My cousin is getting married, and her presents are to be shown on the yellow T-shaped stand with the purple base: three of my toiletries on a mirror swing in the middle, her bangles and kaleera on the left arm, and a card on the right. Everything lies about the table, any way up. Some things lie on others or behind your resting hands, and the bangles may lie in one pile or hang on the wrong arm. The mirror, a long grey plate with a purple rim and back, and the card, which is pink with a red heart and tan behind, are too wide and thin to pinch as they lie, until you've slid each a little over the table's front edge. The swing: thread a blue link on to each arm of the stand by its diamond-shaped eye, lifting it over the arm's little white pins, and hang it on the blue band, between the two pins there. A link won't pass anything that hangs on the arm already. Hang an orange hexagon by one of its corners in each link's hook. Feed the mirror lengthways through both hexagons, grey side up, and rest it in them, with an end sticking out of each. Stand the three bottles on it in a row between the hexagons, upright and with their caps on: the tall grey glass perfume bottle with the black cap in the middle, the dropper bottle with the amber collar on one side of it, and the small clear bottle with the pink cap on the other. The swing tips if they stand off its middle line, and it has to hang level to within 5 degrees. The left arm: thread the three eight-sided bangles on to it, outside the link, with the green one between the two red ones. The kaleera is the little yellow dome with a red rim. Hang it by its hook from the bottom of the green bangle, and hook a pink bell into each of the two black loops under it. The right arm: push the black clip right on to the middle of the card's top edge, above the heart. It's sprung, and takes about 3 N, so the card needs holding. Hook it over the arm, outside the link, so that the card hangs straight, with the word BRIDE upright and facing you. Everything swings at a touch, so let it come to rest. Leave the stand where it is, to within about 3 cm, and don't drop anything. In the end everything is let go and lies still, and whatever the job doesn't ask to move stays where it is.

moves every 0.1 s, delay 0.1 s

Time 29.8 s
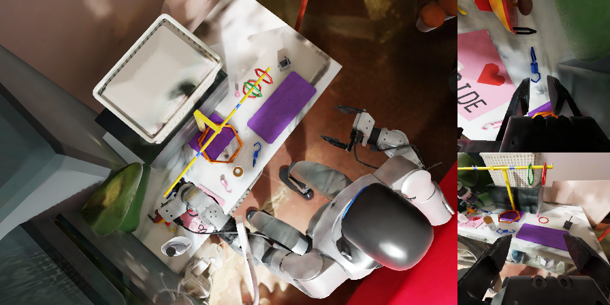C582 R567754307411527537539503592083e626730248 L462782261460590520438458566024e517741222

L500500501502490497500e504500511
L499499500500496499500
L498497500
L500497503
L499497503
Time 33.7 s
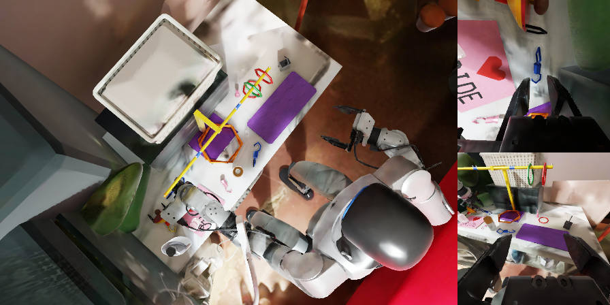C582 R567754307411527537539503592083e626730248 L462782261463591518429460557024e517741225

L499499501
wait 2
L496509502500505500500
L491518503500509501500
L493522504500509499500
L496522504501507498500
L498519504501504498500
L499516503
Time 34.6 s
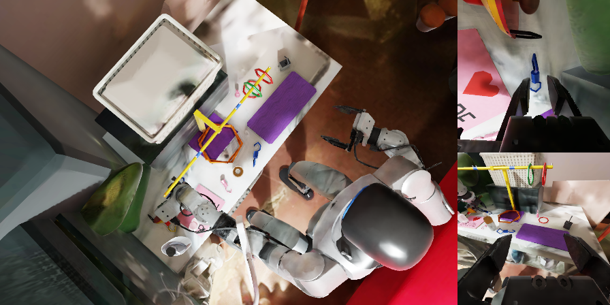C582 R567754307411527537539503592083e626730248 L459789262463590521436459565024e514737226

L500510501
L500505500
L501503499500500499476
L502503499500500499476
L501501500500500500487
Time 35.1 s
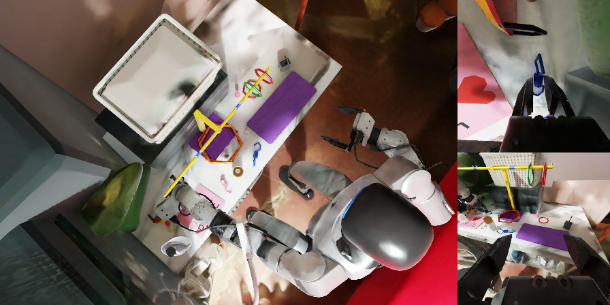C582 R567754307411527537539503592083e626730248 L458791262464591522436459565014e512735227

L501501500500500500487
L501501500500500500487
L501494500
L501487500
L501480501
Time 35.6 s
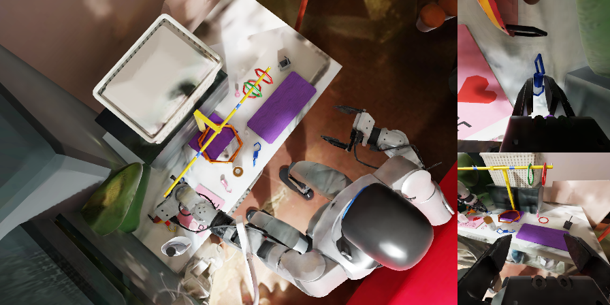C582 R567754307411527537539503592083e626730248 L458791262464591521436459565014e512736227

L500477502
L500484502
L500492502
hold
hold
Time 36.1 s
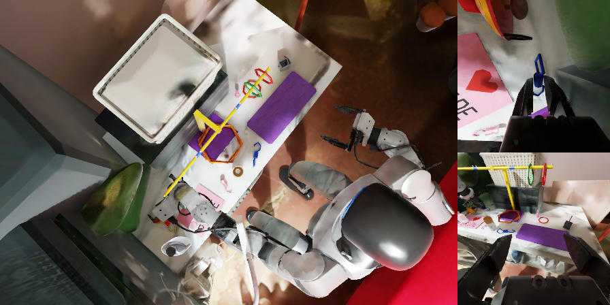C582 R567754307411527537539503592083e626731248 L458784262463591520437459566014e513737225

hold
R488495507502503502460 L501495499502504502490
R475490514503505504460 L501489497502509505490
R468488516503506505460 L501485497502511508490
R468488516503506505475 L501483500503512509490
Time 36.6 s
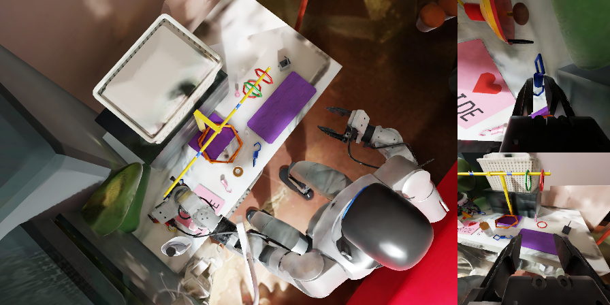C582 R561752311411523541542502591043e623734251 L458783260461589523442457569014e514739222

R468489517503507505487 L502482500503513509490
R468489516503507505500 L502482499502513509490
R468489516503507505500 L502483500502513509490e505505491
R467488516504506505500 L502484500503512509490e505505492
R468489516504506505500 L500485497502511509490
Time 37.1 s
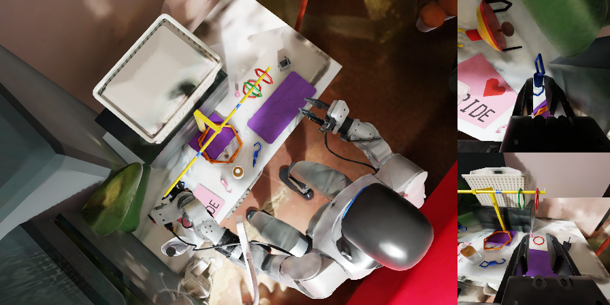C582 R547746319415512551551501586024e614742258 L459776260456583534462448576014e516741215

R468491516503507504500 L499485495501511509490
R467491516503507504500 L499483496501511509490
R467490516503506504500 L500484496501511509490
R479495509502503502500 L501481497502513511490
R490500503 L500479496501514513490e501500488
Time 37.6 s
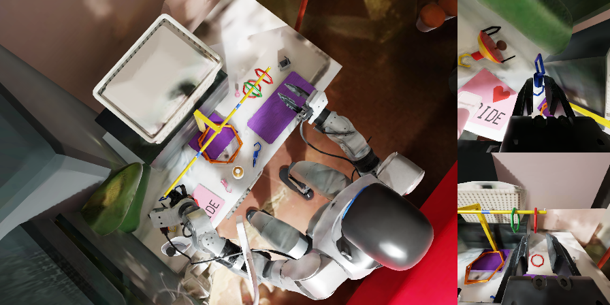C582 R534740327420502560560501580024e602748265 L459770257450576542484445582014e516742210

R496500499 L500476496501515515490e501499488
R496498498 L498476494500515516490
R495497498 L496477492499514516490
R496496498 L496477493499514516490
R495496498 L497479494499513516490
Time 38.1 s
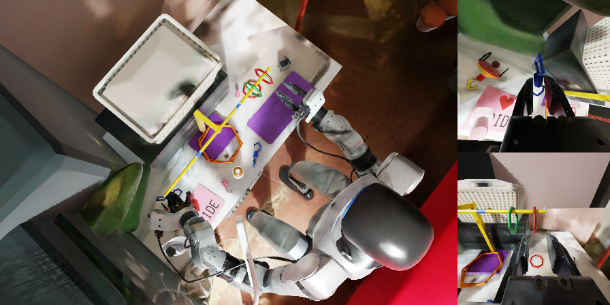C582 R533742328421503561561501579024e600748266 L458759256446564555516444581014e516740203

R495496497 L497481494499512516490
R496496497 L497483495499511517490
R495496497 L496484494499511518490
R496496498 L496484495499510519490
R496496498 L494484494499509520490
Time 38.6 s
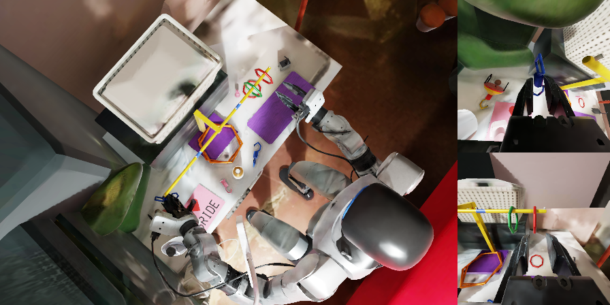C582 R533742328421503561561501579024e600748266 L458752254444551565546454576014e515737195

R496496498 L494485495499508521490
R496496498 L493485494499508522490
R495496497 L493486494499508522490
R496496498 L493486494499507522490
R496496498 L493487494500507522490
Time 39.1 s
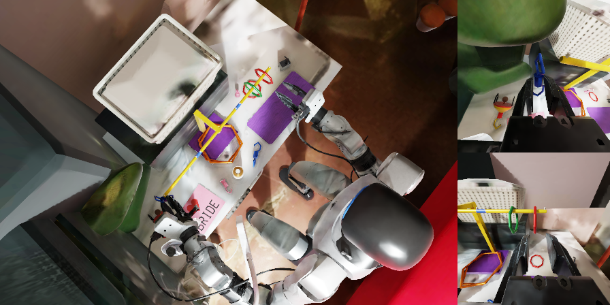C582 R533742328421503561561501579024e600748266 L457747254442535573568472568014e518736190

R497496499 L493487494500507523490
R497496499 L492488492499506523490
R497496499 L493489492498506523490
R496496498 L494492493499503515490
R496496498 L494495493499500508490
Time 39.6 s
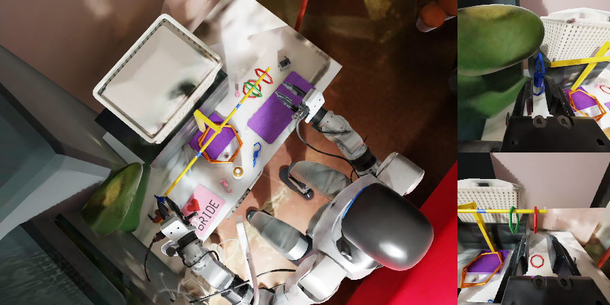C582 R533741328420503561561501580024e600748266 L456743254443517581581496558014e520736188

R498497499 L495498493
R498498499 L495499493
R498498499 L495499493
R498498499 L495499493
R498498499 L496499493
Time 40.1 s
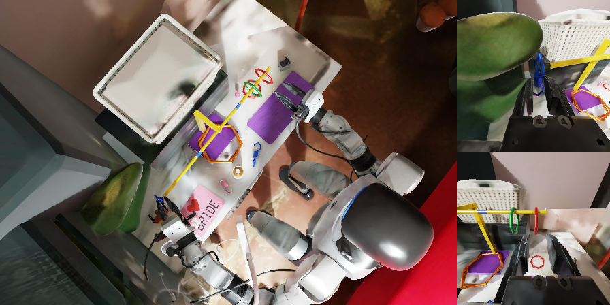C582 R532741328420503560560500580024e600748266 L455743253444515581582499557014e520736188

R498498499 L496499493
R498498499 L495498494
L495498494
L495498494
L495498493
L495498493
L495498494
L495498494
L495498494
L495498493
L495498493
L496498494
L496498495
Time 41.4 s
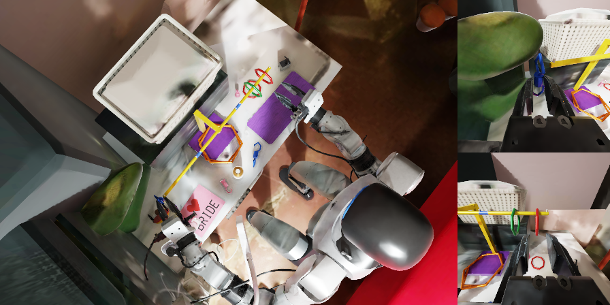C582 R532741327420502560560500580024e600748266 L455743253444516581582500557014e520736188

L496498495
L496498495
L496498495
L496498495
L497498496
L499499497
L499500498
hold
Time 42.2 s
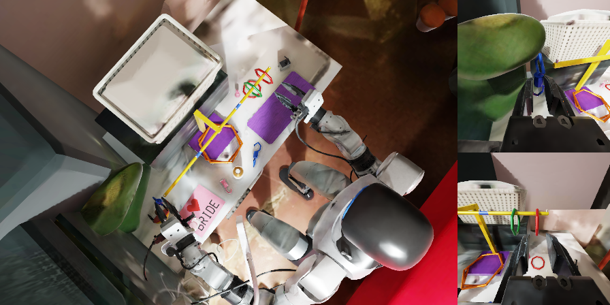C582 R532741327420502560560500580024e600748266 L455742252442515580581500558014e520736188

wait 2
L504499502501502500490
L508498506502503500490
L512498510502503500490
L514498514
L516500518
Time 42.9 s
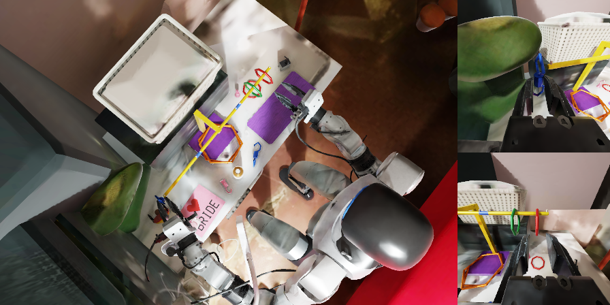C582 R532741327420502560560500580024e600748266 L457741254444513582582500557014e520736188

L518502521
L523502527
L526501532
L520501524
L519502522
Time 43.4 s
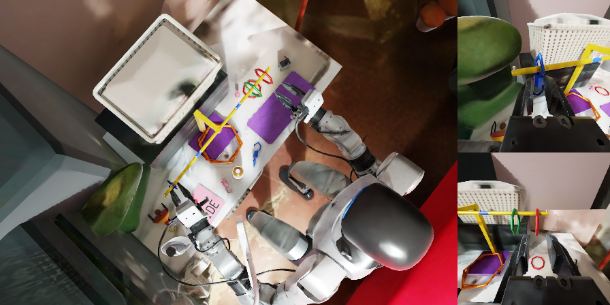C582 R532741327420502560560500580024e600748266 L464741264444513582583499556014e521739190

L519502522
L521501524
L515502516
L513502514
L512501514
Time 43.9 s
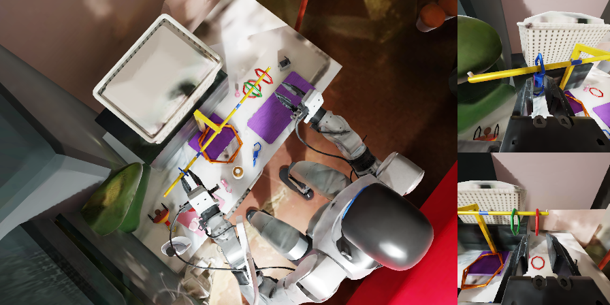C582 R532741327420502560560500580024e600748266 L470742271444514582583499556014e521741194

L513501514
L511501512
L510501511
L510501511
L510501510
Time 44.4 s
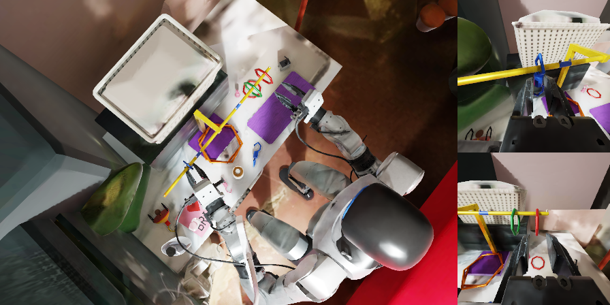C582 R532741327420502560560500580024e600748266 L473742275444514582582499557014e521742197

L510500510
L509500509
L507500506
L505500504
L505500504
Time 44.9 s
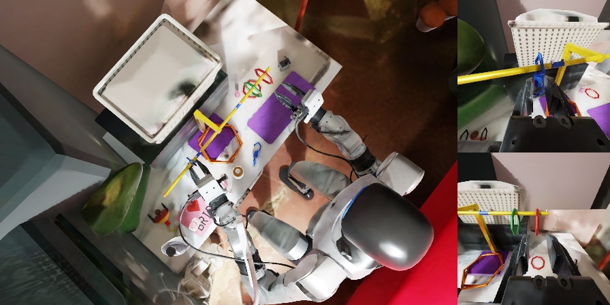C582 R532741327420502560560500580024e600748266 L475742277444514582582500557014e521743198

L505500504
L504500504
L504500504
L504500504
L504500503
L504500503
L505501503
L505500503
L504500503
L504501503
L504501503
L504501503
L504501503
L504501503
L504501503
L503501503
L503500502
L502499501
hold
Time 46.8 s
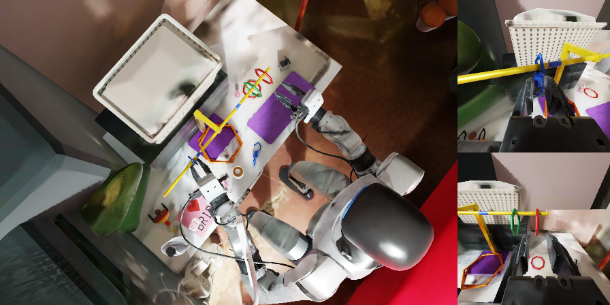C582 R532741327420502560560500580024e600748266 L476742278445514582583499556014e522743199

hold
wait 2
L504499504501498500490
L507498507502496500490
L510499510
L510500511
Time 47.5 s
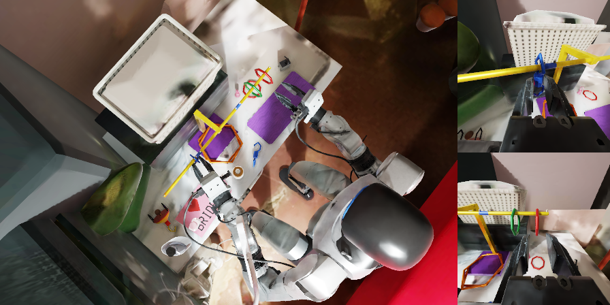C582 R532741327420502560560500580024e600748266 L478742280443513581581498558014e522744200

L507504508
L504508505
L501506502500500500521
L501505501499500500521
L501502501500501500516
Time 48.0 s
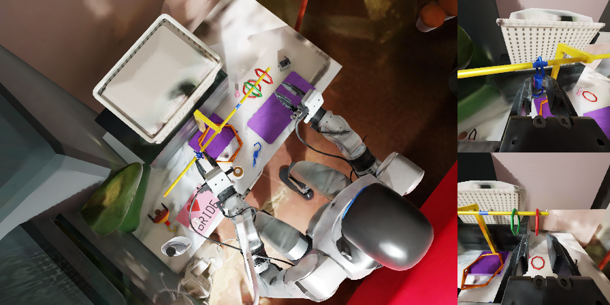C582 R532741327420502560560500580024e600748266 L479743282442512580581499559025e523745202

L501502500
L501502500
L501502500
L500502500
L506501492
L511500485
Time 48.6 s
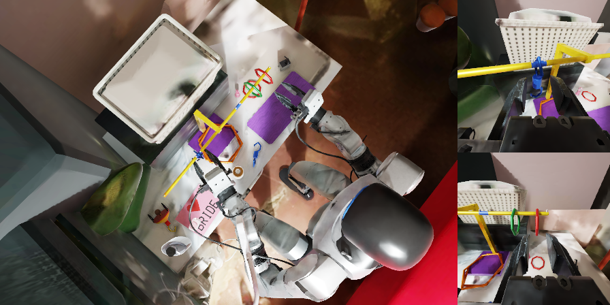C582 R532741327420502560560500580024e600748266 L480743282442512581581499558034e524745202

L513497483
L508496490
L507497492
L507499492
L507499492
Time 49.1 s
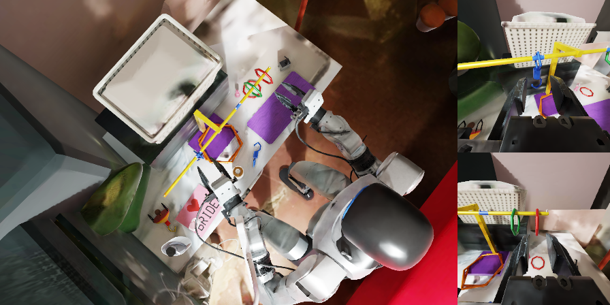C582 R532741327420502560560500580024e600748266 L484742276442512581581500558034e526745196

L506499493
L506500493
L506500493
L506500493
L504500495
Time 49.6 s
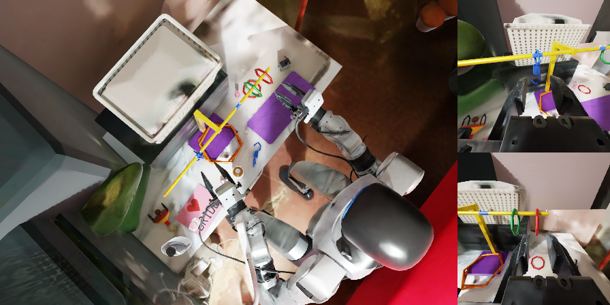C582 R532741327420502560560500580024e600748266 L486742273442512581581500558034e528745193

L503500497
hold
L501501499
L501502499
L501503499
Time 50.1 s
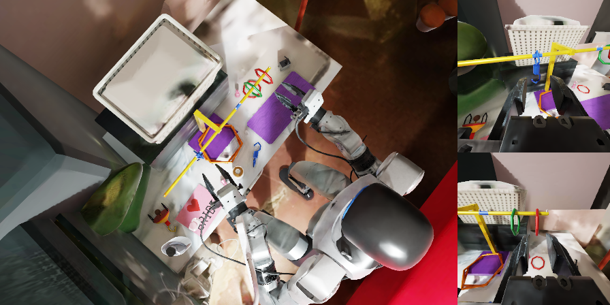C582 R532741327420502560560500580024e600748266 L487741272442512581581500558034e529744192

L501503499
L501502499
L501503499
L501503499
L501503499
L501502500
L501503499
L501502500
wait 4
R495498504499501500500
R490496507
R489498509
R490503509
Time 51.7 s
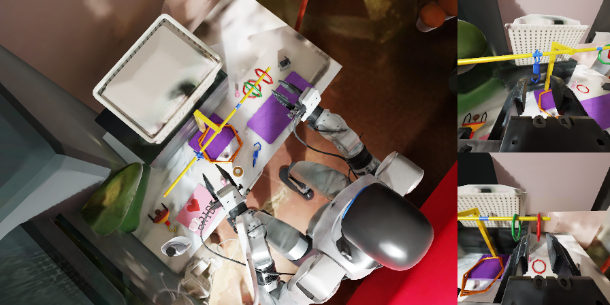C582 R529739328420501560560501580024e597749268 L487741272442512581581499558034e529744192

R490504511
R491504511
R495504508
R499504505499501499476
R500502503500501500476
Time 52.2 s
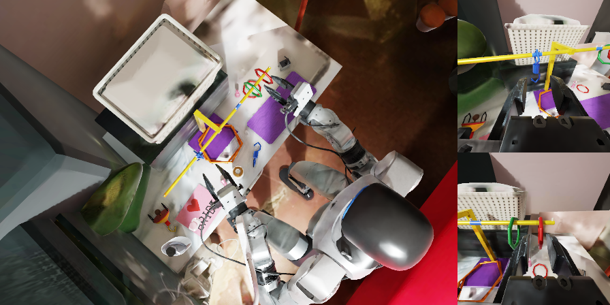C582 R525739331420502560560502580017e593749271 L487742272442512581581499558034e529744192

R501502502500501500490
R500501501500500500495
R500501501500500500495
R500501501500500500495
R501493501
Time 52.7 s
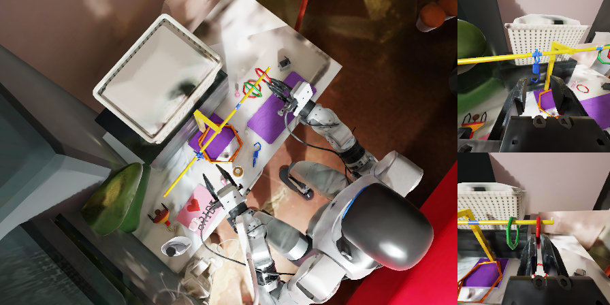C582 R525739332420502560560502580006e593749272 L487742272442512581581499558034e529744192

R501485501
R501486501
R500492501
R500498501
R500498501
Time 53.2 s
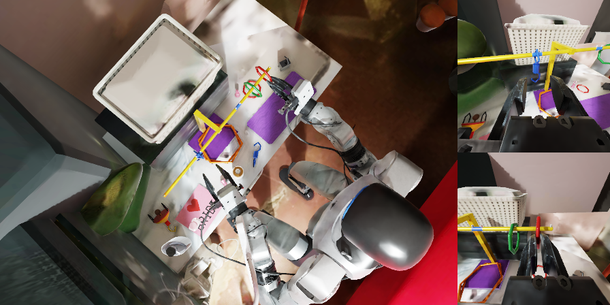C582 R525736332420502560560502580005e593749273 L487742272442512581581499558034e529744191

R501498501
R500498501
R500498501
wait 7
R508497508501501499495 L506498501496506502491
R516494517502502499495 L513495502493513504491
R520495520 L518492504491518506494
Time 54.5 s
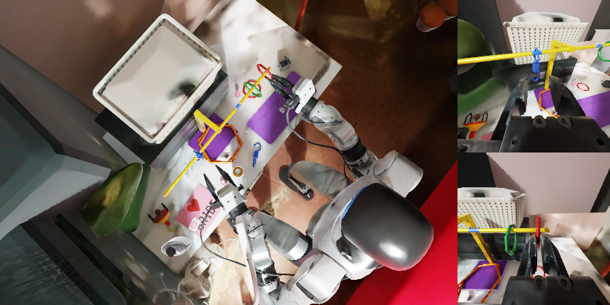C582 R526735334421502561561501579006e593749274 L488742272445515582583503555028e528743191

R520497519 L518489505492518506500
R523500505 L518490504493518506500
R526502492 L518491504493519506500
R524499482501497499495 L518491504493519507500
R518495481503493498495 L517490504494519507500
